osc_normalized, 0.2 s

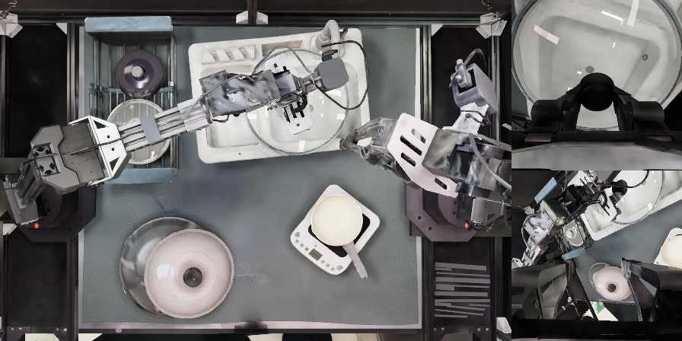R 82 -150 428, 22 49 -84, -37 -76 -54, 54. L 211 -96 148, 11 -29 -95, 93 36 0, 32. Camera 48 -4 959, 2 -1 -100, 0 -100 1

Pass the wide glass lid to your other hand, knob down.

[0.000, 0.000, 0.000, 0.000, 0.000, 0.000, -1.00, 0.005, -0.001, -0.006, 0.002, 0.001, 0.005, 1.00]
